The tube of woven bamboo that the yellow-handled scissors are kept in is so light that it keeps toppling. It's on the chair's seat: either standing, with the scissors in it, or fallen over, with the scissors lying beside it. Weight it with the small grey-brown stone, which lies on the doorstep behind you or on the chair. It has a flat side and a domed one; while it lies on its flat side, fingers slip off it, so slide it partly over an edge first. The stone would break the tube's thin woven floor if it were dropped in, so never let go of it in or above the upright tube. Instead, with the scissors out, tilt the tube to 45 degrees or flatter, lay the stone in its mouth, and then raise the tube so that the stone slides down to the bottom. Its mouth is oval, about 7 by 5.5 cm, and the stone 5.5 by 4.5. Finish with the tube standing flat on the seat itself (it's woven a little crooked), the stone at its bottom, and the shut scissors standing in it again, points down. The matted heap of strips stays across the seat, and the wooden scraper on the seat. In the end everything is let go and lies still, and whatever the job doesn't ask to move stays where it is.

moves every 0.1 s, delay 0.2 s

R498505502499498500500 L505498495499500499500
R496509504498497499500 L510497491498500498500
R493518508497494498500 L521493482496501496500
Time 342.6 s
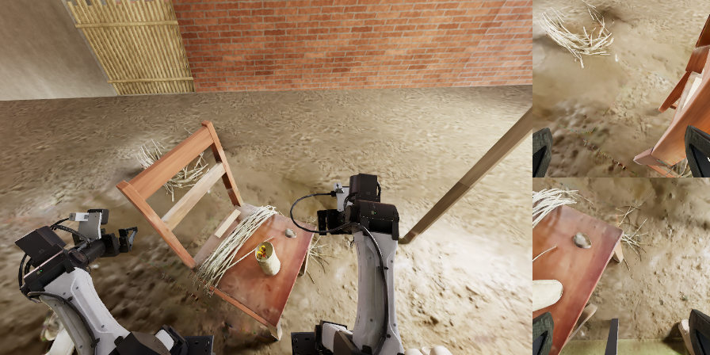C548 R551647333498589546600500504099 L383647327498556583600497505099

R490524512496491498500 L531487475495501495500
R490522512497491498500 L531485476496502496500
R491522514497490497500 L535485476495503494500
R490522515498490497500 L538487477494504491500
R488525515497488497500 L543486477493505489500
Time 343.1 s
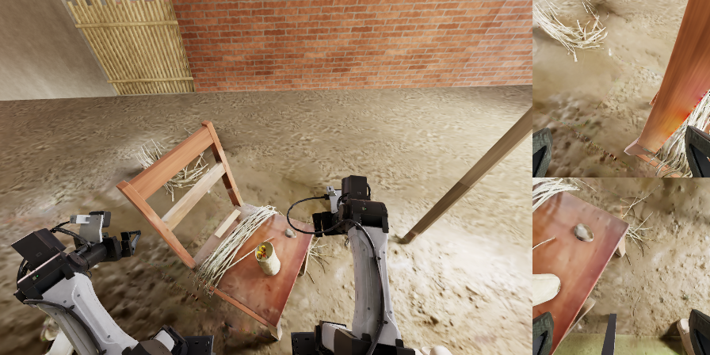C548 R549656336496591541599499512099 L391643321501559580600493504099

R491518511498491497500 L536490483495504491500
R491517512498491497500 L540488486495506491500
R491518512498491497500 L543487490495507489500
R489525514497489497500 L547482491495508488500
R491521510497491498500 L535488492495505489500
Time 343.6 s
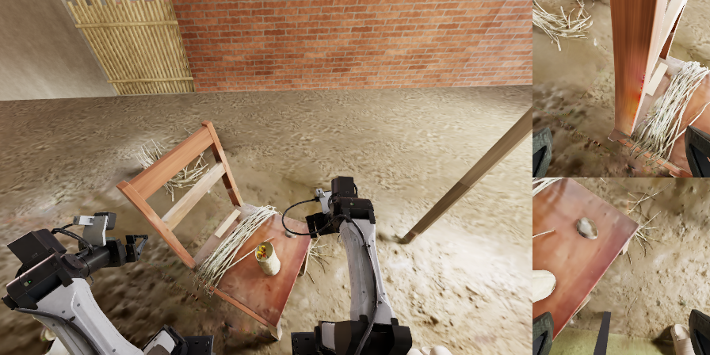C548 R545665341494593536597497524099 L405636316512564576599485497099

R491521511497491498500 L534490497494504487500
R489522512498489497500 L537491502492505486500
R487526513497488497500 L541487505493507487500
R486531514495487497500 L539490510492505489500
R487531516495487497500 L535496515492503490500
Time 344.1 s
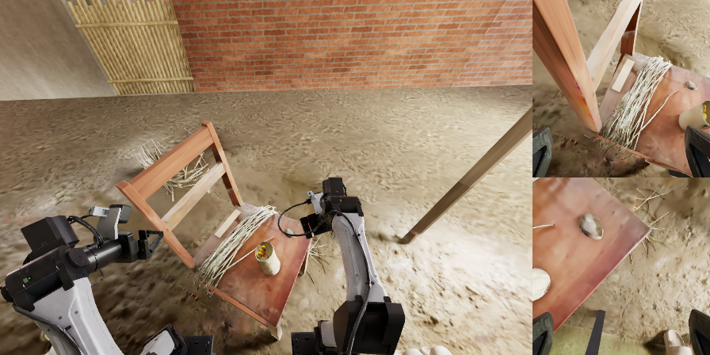C548 R541674344492595531594496535099 L419631317527564572596475486099

R488528514496488497500 L531497517492501491500
R488528513496488497500 L526500523495498494500
R487527512496488497500 L524502528497497496500
R487528513495488497500 L526504530499497498500
R487529512495488497500 L525508532500495498500
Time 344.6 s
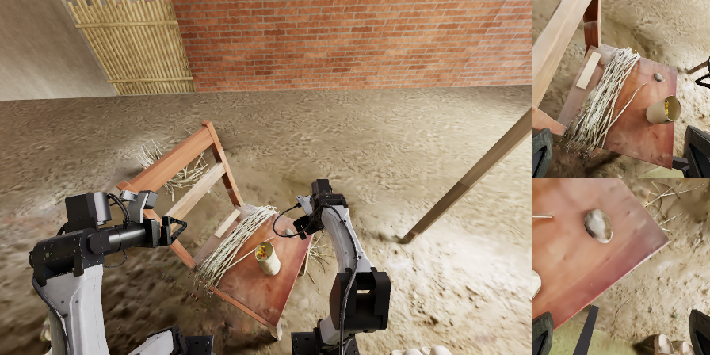C548 R537685350491597524588496548099 L435630323539567563592466479099

R488529512495488497500 L525512534501494499500
R488526512496487497500 L525513535503493500500
R491518509497490498500 L515508529504493500500
R490517510497490498500 L516508527506492500500
R489518513497489497500 L520509527508491501500
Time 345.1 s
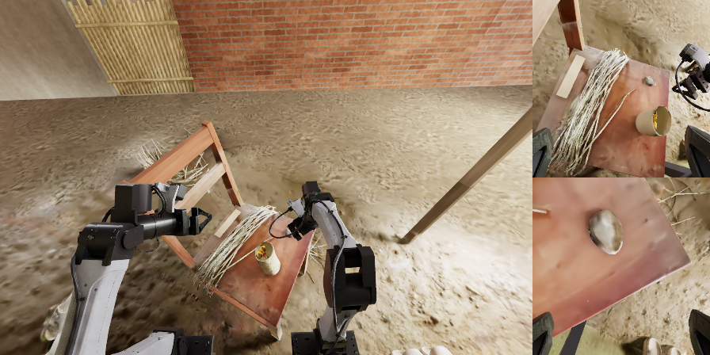C548 R533699354492599514580498560099 L449636333540568562591465479099

R487522515497488497500 L529513526510492501500
R486523514496488497500 L531511523513491500500
R488521512496489498500 L528508521516489500500
R490515511497490498500 L523503518517489499500
R493510508498492498500 L523501514520488498500
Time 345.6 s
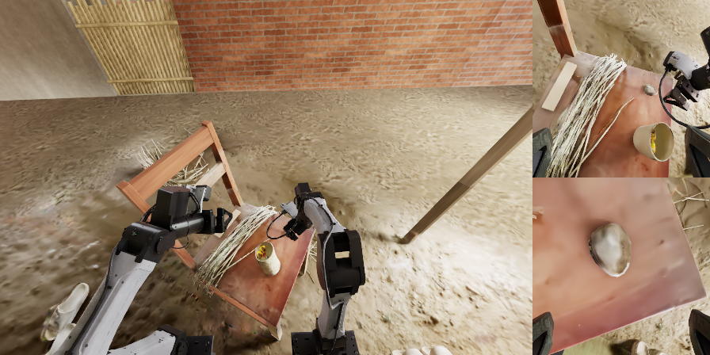C548 R529708360493599509572499569099 L464647338536565567593470478099

R494507505498494499500 L523503510522488497500
R495504503498495499500 L519500507520489497500
R496502502499496499500 L517500503521489496500
R496500501499497500500 L517499499523488496500
R497499500 L513499496520489496500
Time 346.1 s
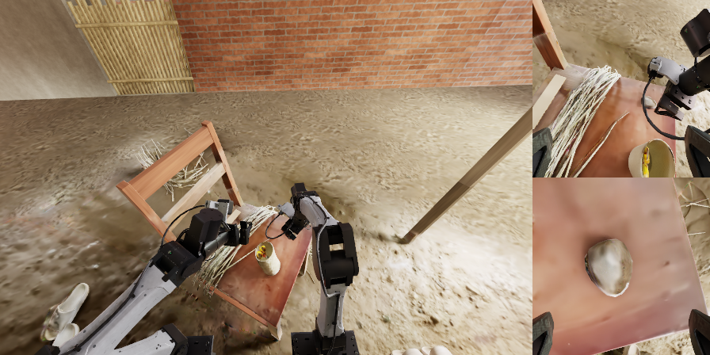C548 R527711362494599508569498573099 L475656337532552579594476478099

R497500499 L512499492520489495500
R497500499 L510499491520488494500
R497500498 L507501488519489495500
R498500497 L509504485517490495500
R499500497 L507505484517490495500
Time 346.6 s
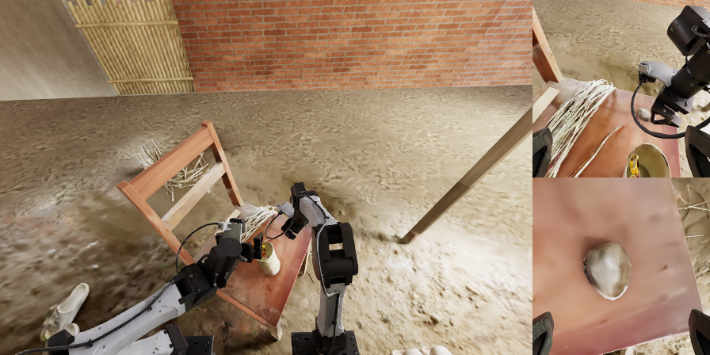C548 R527711362493599509568498573099 L484663330529539587595481476099

R500500497 L505507484515490495500
L506513483513491496500
L504517483512491496500
L503516484511492496500
L501519484510492496500
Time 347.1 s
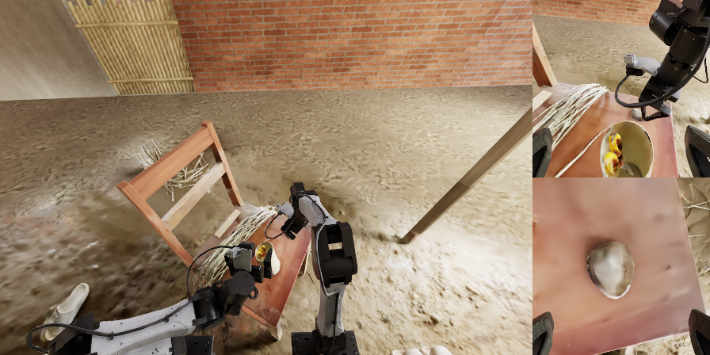C548 R527711362494600507567499574099 L490673320527524593596484477099

L500520485510492495500
L499516488508493496500
L497520489508493496500
L497520490508492495500
L498527490507493497500
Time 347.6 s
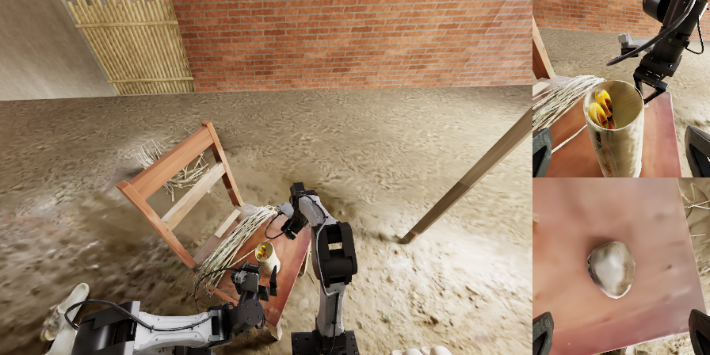C548 R527711361493600507567499574099 L493685313524516596597485478099

L498526493507494497500
L497511498506494495500
L499508501506495495500
L501505502505496496500
L503511502504496498500
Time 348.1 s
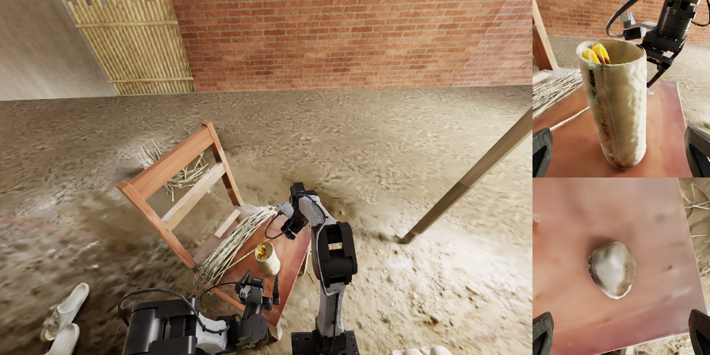C548 R527711361493600507567499574099 L494696311521510597597487481099

L502507502504497499500
L504503503504497498500
L504503503503498499500
L504504503503498500500
L502505503502498501500
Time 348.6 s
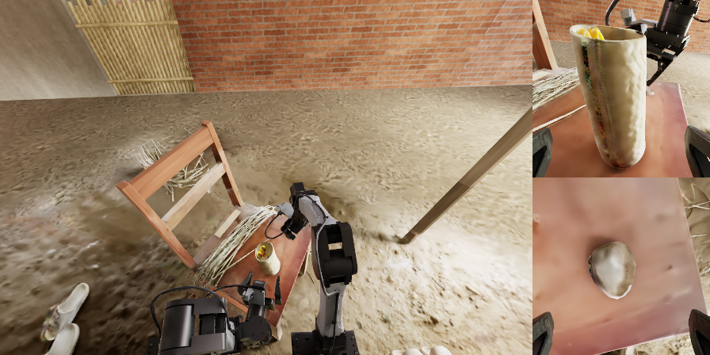C548 R527711361493600507567499574099 L496700311520507598597487482099

L502506503502498502500
L501504502502498502500
L501505502501498502500
L499505503501498502500
L498505503501498502500
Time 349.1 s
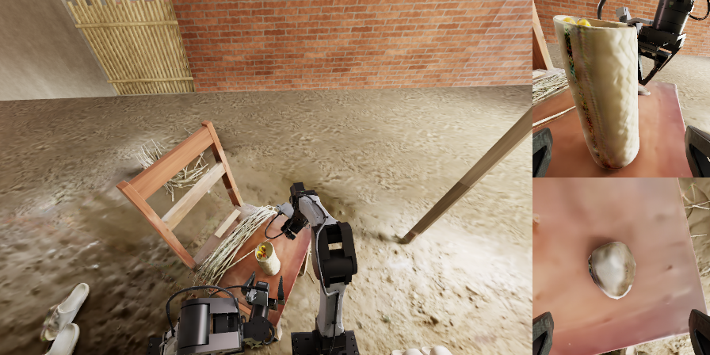C548 R527711361493600507567499574099 L498701312520505598597487481099

L498505502501498503500
L497503502501498503500
L497502502500498502500
L497503502500498502500
L497503502500498503500
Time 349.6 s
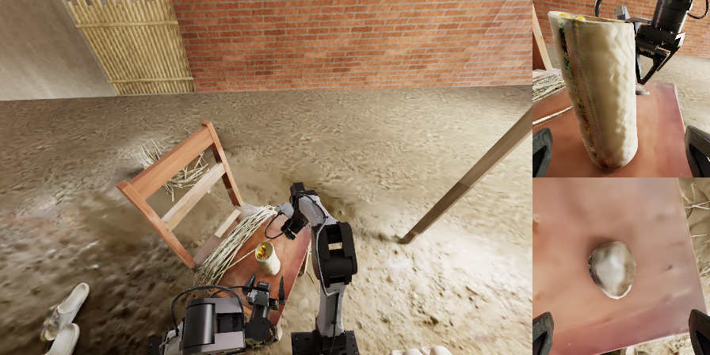C548 R527711361493600507567499574099 L498702312520505598597487481099

L497503502500498503500
L497503502500498503500
L497503502
L498503501
hold
hold
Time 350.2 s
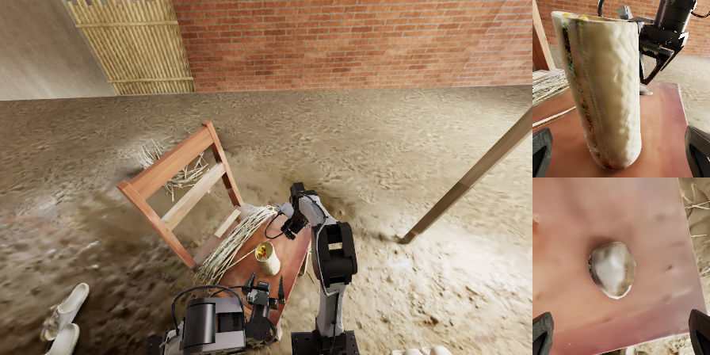C548 R527711361493600507567499574099 L497702312518505598598489483099

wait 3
R497502502
R495503504
R490505507501499500495
R484507511501498501495
R478508516501498502493
R476508519502498502493
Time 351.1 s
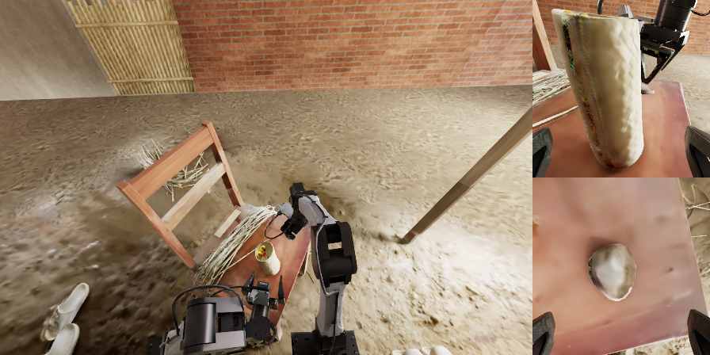C548 R524713363493600507566500575093 L497703312518505598598489483099

R476509520502498503493
R476509518502498503493
R482506514502499502493
R485508511502499502493
R487509510502500501493
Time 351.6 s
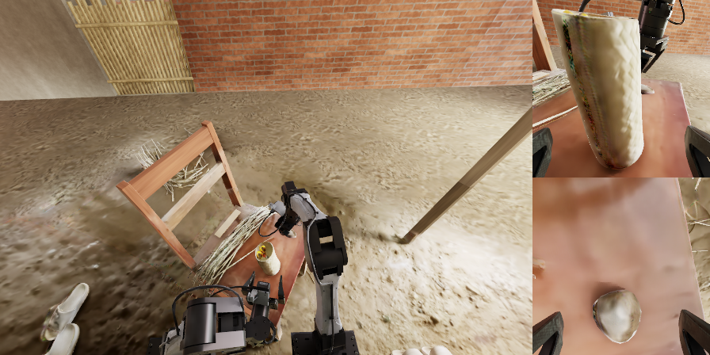C548 R517716368491599508564500577082 L497703312518505598598490483099

R489509509501500501493
R491511508501500501493
R494510506501500501493
R495509505502500501493
R496510503501500501493
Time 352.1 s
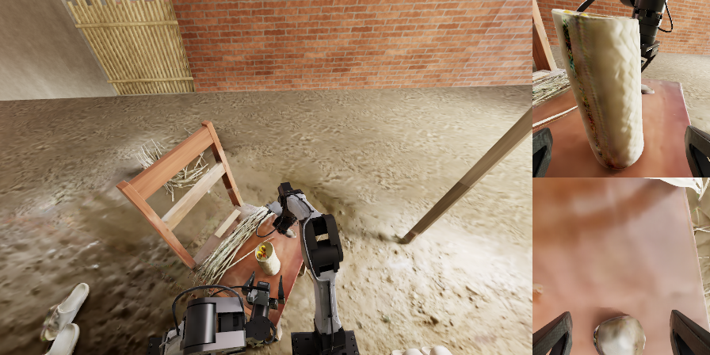C548 R515719370490599509563499577069 L497703312518505598598490483099

R497513500500500501493
R498515498499500500493
R498514498498500500493
R498512498498500500493
R498510498498500500493
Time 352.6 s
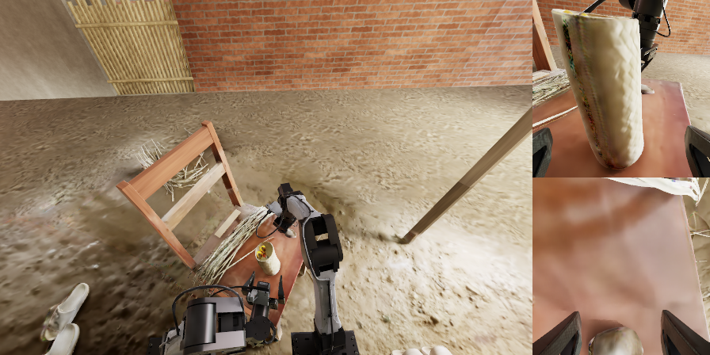C548 R515721370489599510563499577056 L497703312518505598598490483099

R498508498499500500493
R498507498499500500493
R499507497498500500493
R499507497498500500493
R499507497498500500493
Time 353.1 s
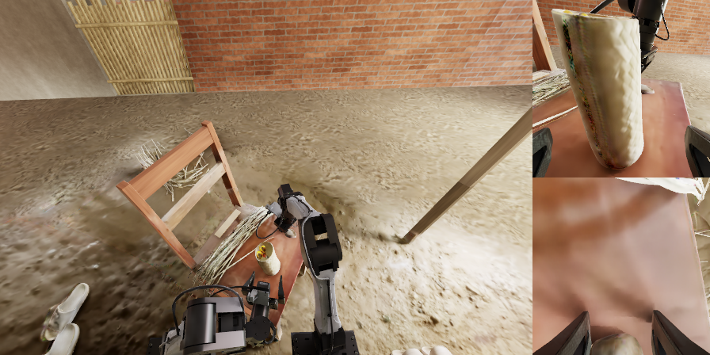C548 R515722371489599511563499577043 L497703312518505598598490483099

R498506498499500500493
R499505498499500500493
R499505498499500500493
R500505498499500499493
R501504498499500499493
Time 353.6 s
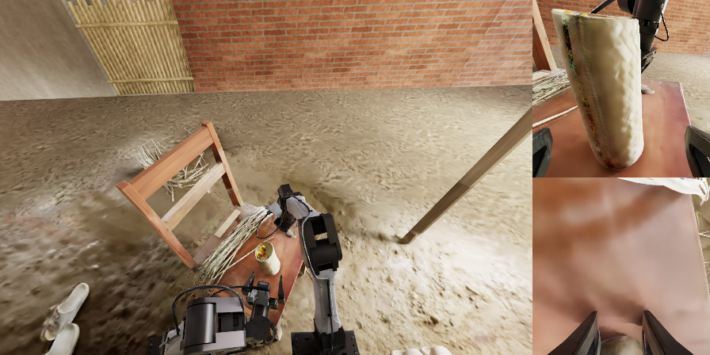C548 R514723371488599510563500578030 L497703312518505598598490483099

R502504498499500499494
R502504498
R503504498
R503504498
R503504498
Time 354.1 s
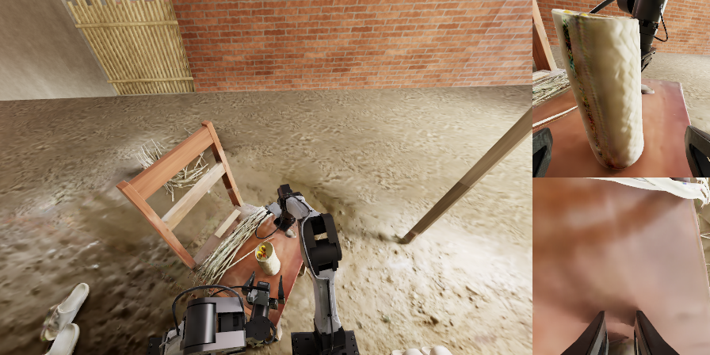C548 R514723371488599510563500578022 L498703313518505598598490483099

R503504498
R504503497 L501502503500499500500
R504503496 L502505506500498500500
R507502494 L502508513500495499500
R509501492 L501510519500493499500
R513500489 L500507523500491498500
R516499485 L499504525501491497500
R521499482497500498500 L498502525501491496500
R525499478496500497500 L496503524501491497500
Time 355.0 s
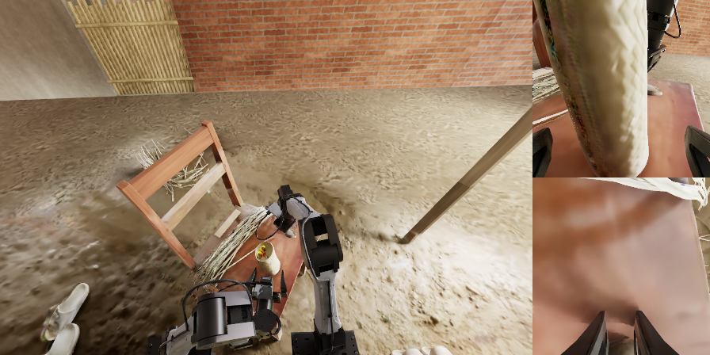C548 R514722371486598514563498578022 L499706319510505599599488491099

R528499475495500497500 L496501520501493497500
R529498474495500496500 L496500516501494497500
R530498474494500496500 L497500510500496498495
R531498473494500495500 L498500506500497499495
R531498472494500495500 L498501503500498500495
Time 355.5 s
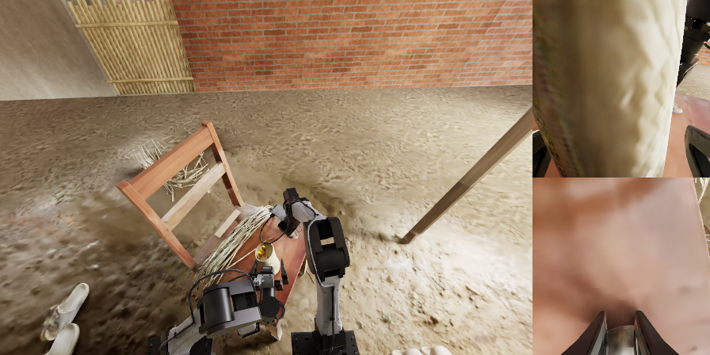C548 R518722367484598515563498578022 L498706327501503600599484499097

R531498472494500495500 L498501502500498500495
R526498476494500495500 L498502502500499500495
R524498477494500495500 L498501502500499500495
R524498478494500495500 L498501502500499500495
R525498477494500495500 L499500501500499500495
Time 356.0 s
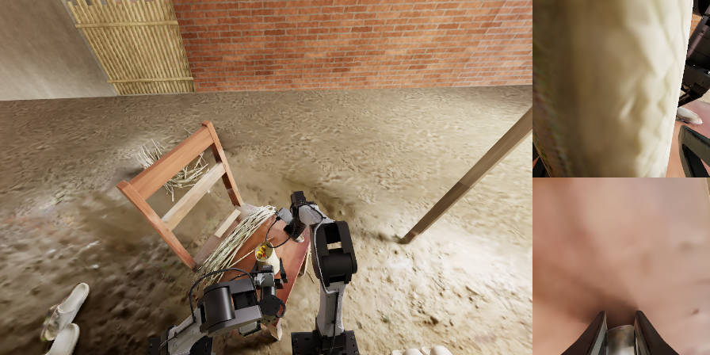C548 R524722363483597515563499578022 L498707328500503600599484500087

R523498478494500495500 L499500501500500500495
R522498478494500495500 L500500500500500500495
R522497478494500494500 L500501500500500500495
R522497478494501495500 L500501500500500500495
R521497479494501495500 L500500500500500500495
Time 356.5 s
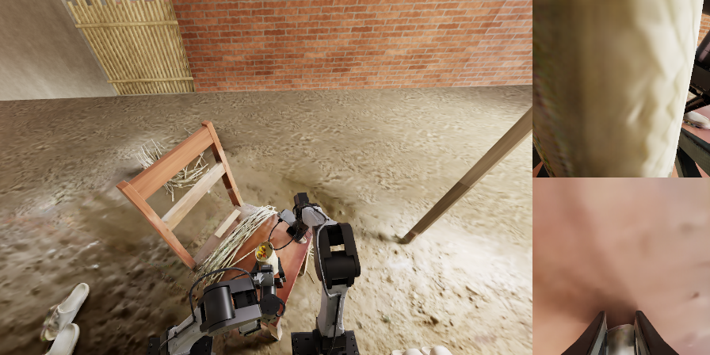C548 R526721361483597515562498578022 L498706328500503600599484501079

R520496479494501495500 L500499500500500500495
R519497480494501495500 L500499500500500500495
R518497481494501495500 L500499500500500500495
R516497482494501495500 L500499500500500500495
R516497482494501495500 L500500500500500500495
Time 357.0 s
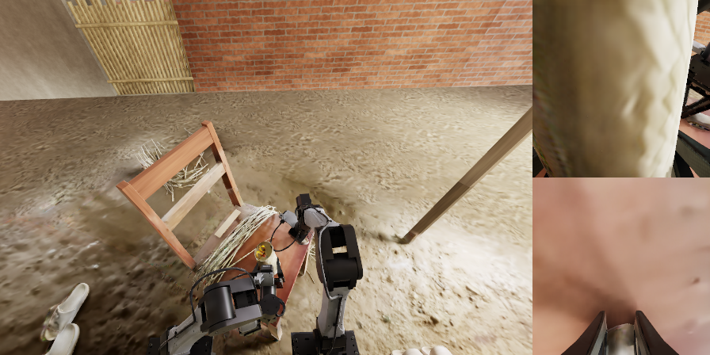C548 R528721359484598515562498578022 L498707328500503600599484501069

R516497483494501495500 L500500500499500500495
R514497484494501496500 L499500500499500501495
R511497485494501497500 L499500500499500501495
R509497487495501497500 L499500500499500502495
R506498490496501498500 L499500500500500502495
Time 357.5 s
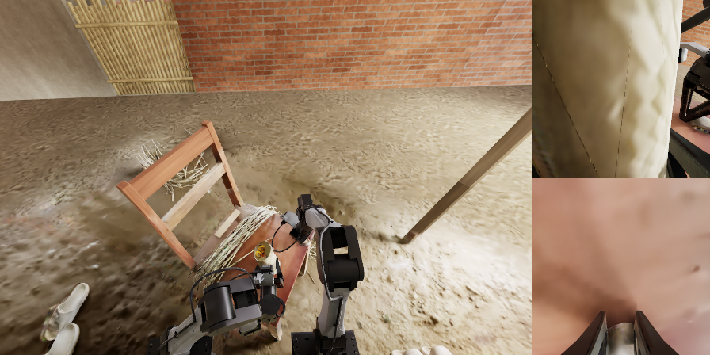C548 R530721358486598513562498578022 L498707328500503600598482501063

R502498493 L499500500500500501495
R500498495 L499500499500500501495
R498498497 L499500499500500501508
R497498499
R497498500
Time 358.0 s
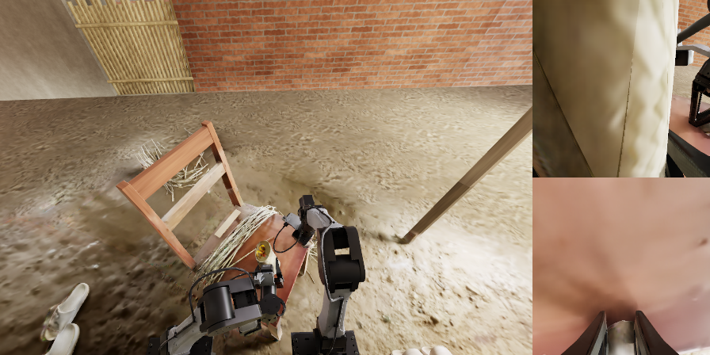C548 R533721355490599510563499578022 L498707328500503600599483501060

R497498501
R497498502
R497498503
R497498503
R497498503
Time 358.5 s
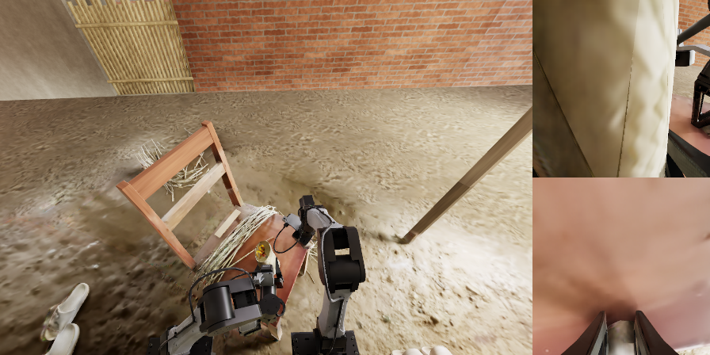C548 R533721354490599509563500578022 L498707328500503600599484501060

R497498503
R497498503
R497498503
R497498503
R497498504 L500499500
R496497504 L500495500
R496496505 L499492500
R495495506 L499489500500500503500
R495494508 L500485501500500504500
R493492510502500501517 L500485501501501507500
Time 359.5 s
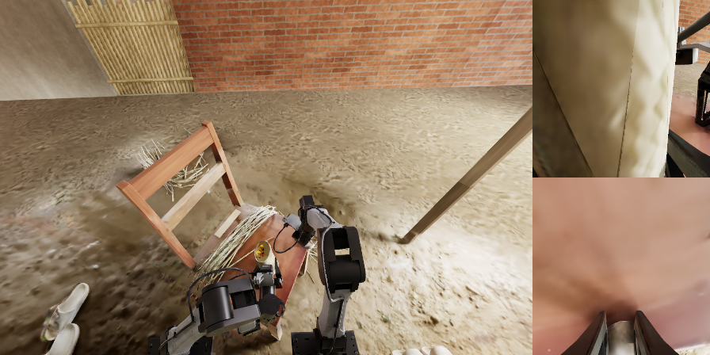C548 R533721354489599508564500577022 L497706328499504600599488502060

R492490512503499500517 L499487502501501509500
R490485515504499501526 L497490502501501512500
R490480518505500501517 L497490502501501512500
R490468516505503503507 L497488503501502512500
R490458511505506505500 L498488503501502512500
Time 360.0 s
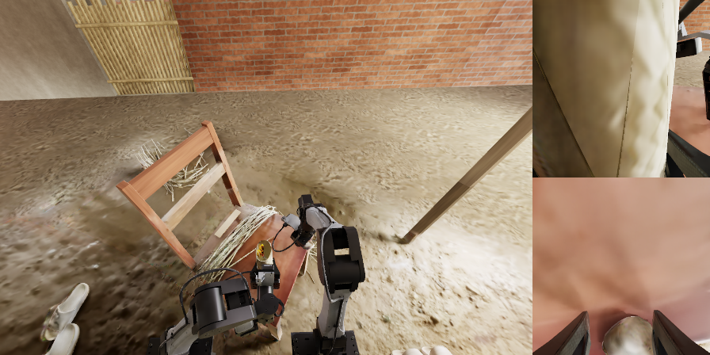C548 R531718353489599505564503577054 L494705327498505600600505502060

R491464510506505504500 L500489503501502507500
R490458505507508506500 L502490503501502506500
R489454502507511508500 L502490502501502506500
R489454502506512509500 L502490503502502506500
R487450500507514511495 L501490503502502507500
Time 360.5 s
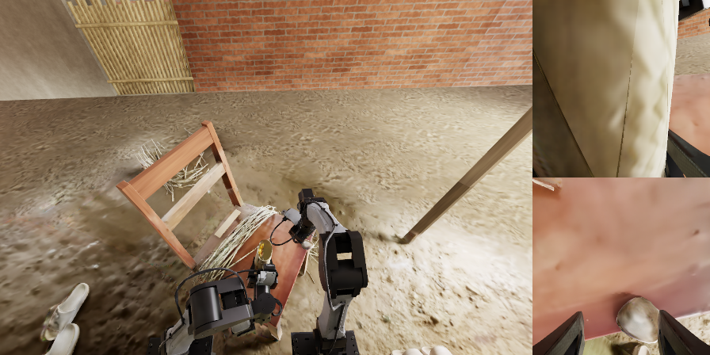C548 R529706351483598506572508569054 L492704327497505600597524501060

R486450498506516512495 L500489503502502507500
R488457497506515511495 L501489503502502505500
R487457494506517512494 L501488503502503505500
R486457492506518513495 L501486503502503505500
R487466494505515512500 L502486503502503503500
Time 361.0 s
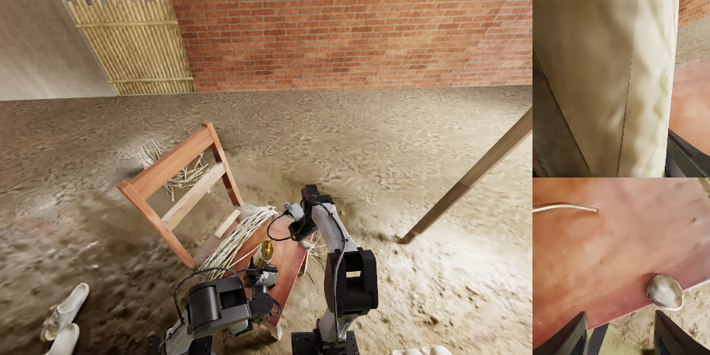C548 R525692346474596511581515556046 L490704327496505600592540501060

R485468489504516513500 L503486503502503503500
R483471485503518514500 L503487503502503505500
R485477489503515511500 L504488503502503503500
R482474487505516512495 L503488503502503504500
R480475485505518513495 L503487503502504504500
